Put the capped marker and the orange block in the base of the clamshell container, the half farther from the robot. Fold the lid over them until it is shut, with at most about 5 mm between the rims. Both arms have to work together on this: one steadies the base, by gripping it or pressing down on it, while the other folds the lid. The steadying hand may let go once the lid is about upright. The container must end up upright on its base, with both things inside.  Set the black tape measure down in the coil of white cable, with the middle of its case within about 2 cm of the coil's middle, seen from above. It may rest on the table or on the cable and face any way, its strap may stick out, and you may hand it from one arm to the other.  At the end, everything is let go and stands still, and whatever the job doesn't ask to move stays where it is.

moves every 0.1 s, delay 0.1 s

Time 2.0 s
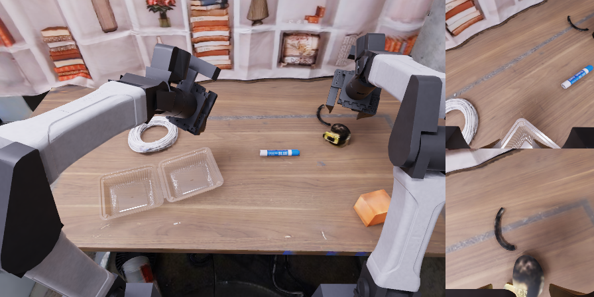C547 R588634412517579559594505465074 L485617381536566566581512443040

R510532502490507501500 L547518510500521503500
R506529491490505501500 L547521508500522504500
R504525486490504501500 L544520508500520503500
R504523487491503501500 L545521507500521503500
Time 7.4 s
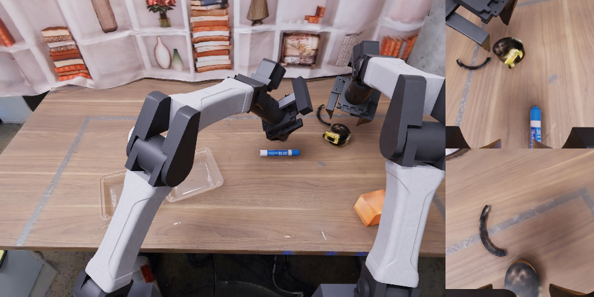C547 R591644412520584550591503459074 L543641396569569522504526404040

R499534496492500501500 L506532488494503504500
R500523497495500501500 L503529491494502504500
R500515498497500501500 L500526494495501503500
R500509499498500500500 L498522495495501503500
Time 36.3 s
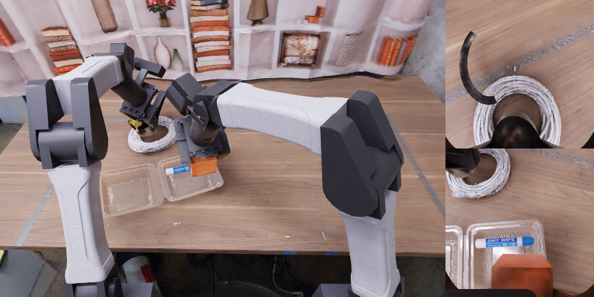C547 R484635366481587546596506528060 L441642410522587544588502453057

R485506501 L501483516510504500490
R487506499 L501484516510504500490
R488506499500501500490 L501484516510504500490
R489505500500502501490 L501484516510504500490
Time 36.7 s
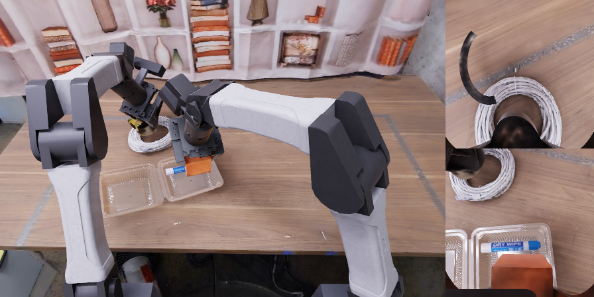C547 R481636367480587546596507529060 L441642411522587545588502453057

R488505501 L501484515509504500490
R489504501 L501485515509504500490
R491503500 L501485513508503500490
R493503498 L501486512508503500490
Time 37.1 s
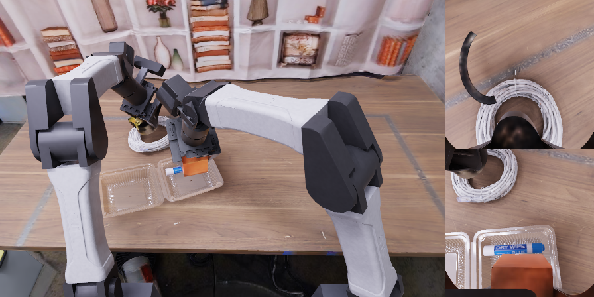C547 R479637368480587546596507528060 L441641412522586546587503451057

R495502498 L501486511507502500490
R495502498 L501487511507502500490
R495502498 L501487511507502500490
R495502498 L501487511507502500490
R495502498 L501487511507502500490
R496502499 L501487510507502500490
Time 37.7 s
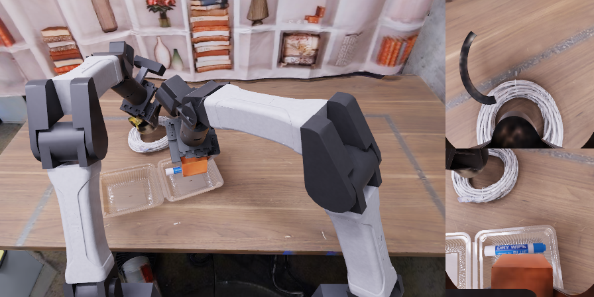C547 R479637367480587546596508528060 L441641412522586546587503451057

R498502500 L501487510507502500490
R500501502 L501488509506502499490
R501500503 L501488507505502499490
R501499503 L500489506505502500490
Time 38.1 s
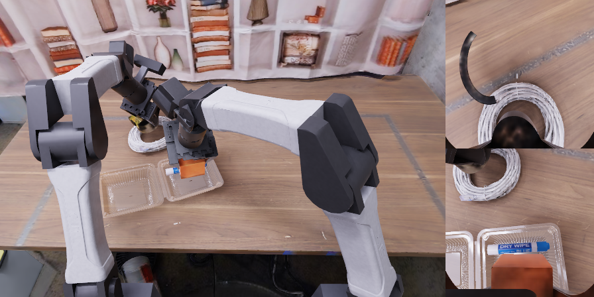C547 R478638367480587545596508527060 L442641413523585547587504451057

R501499502 L500489506505501500490
R501499502 L499489506505501500490
R501500502 L499489506505501500490
R502500502 L500489506504501500490
R502500502 L499489506504501500490
R501500502 L499489506504501500490
R501500502 L500490505504501500490
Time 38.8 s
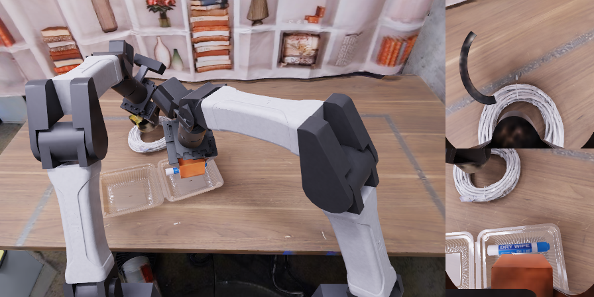C547 R478638367480587545596508527060 L442640414523584548587504451057

R501500502 L500491504504501500490
R501500502 L500491504504501500490
R501499502 L500492504504501500490
R501499502 L500491504504501500490
L500492504504501500490
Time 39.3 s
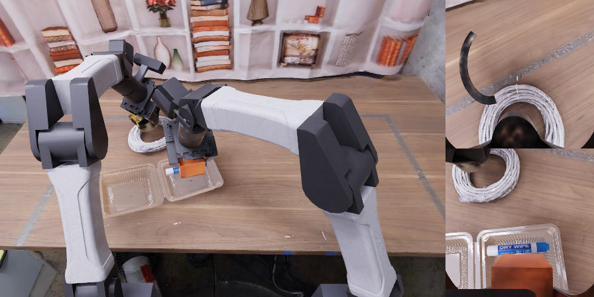C547 R478638367480587546596508527060 L442640414523584548587504451057

L500492503503501500490
L500492503503501500490
R498507497499498498490 L502500503501501500490
R495515493497497497490 L504509502499502500490
R496524492496497495490 L504519501497502500490
R498530492495498494490 L503527500495501499490
R502531494495498494490 L502530499495501499490
